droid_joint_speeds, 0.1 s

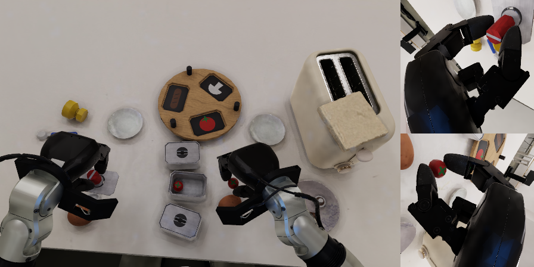R joints -9 -42 34 -33 -45 24 36, 252 -64 60, -3 16 -99, 77 63 8, 21, tips 5 72 130, 3 101 126, -40 44 61. L joints 9 51 12 -40 36 7 -53, 232 208 111, -5 1 -100, -92 39 5, 18, tips -2 -75 129, -2 -98 132, -41 -42 56. Camera 50 -8 677, 45 3 -89, 6 -100 0

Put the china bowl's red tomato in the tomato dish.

[-0.50, 0.21, 0.27, 0.46, 0.21, -0.56, 0.00, 0.87, 0.000, 0.000, 0.000, 0.000, 0.000, 0.000, 0.000, 0.000, 0.000, 0.00, 0.00, 0.00, 0.00, 0.00, 0.00, 0.00, 1.00, 0.000, 0.000, 0.000, 0.000, 0.000, 0.000, 0.000, 0.000, 0.000]
